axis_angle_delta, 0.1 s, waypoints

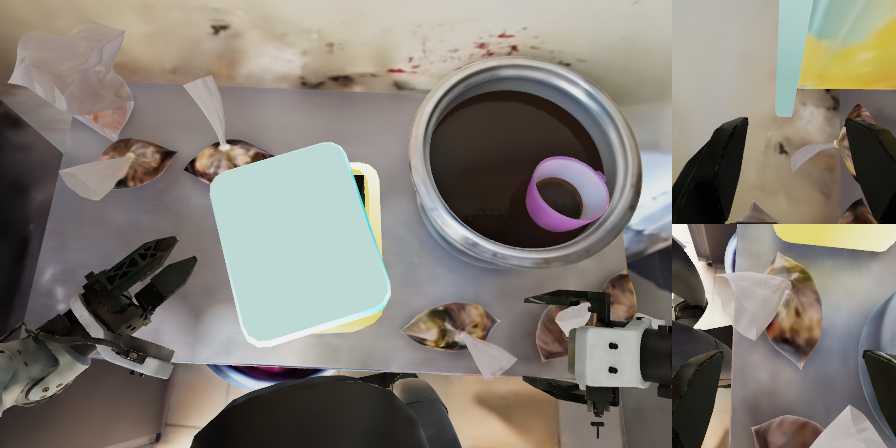R 116 -226 105, 31 66 -68, 95 -27 17, 77. L 272 132 144, 51 -86 -4, -10 -1 -99, 57. Camera 115 -7 662, 29 -6 -95, -19 -98 0

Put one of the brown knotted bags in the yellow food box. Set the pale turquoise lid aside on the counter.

right position: 0.0 0.0 0.0; rotation: 0.70 -0.62 0.35 0.6; gripper: 7.6
left position: 0.0 -0.5 0.5; rotation: 0.19 -0.61 -0.77 3.5; gripper: 5.5
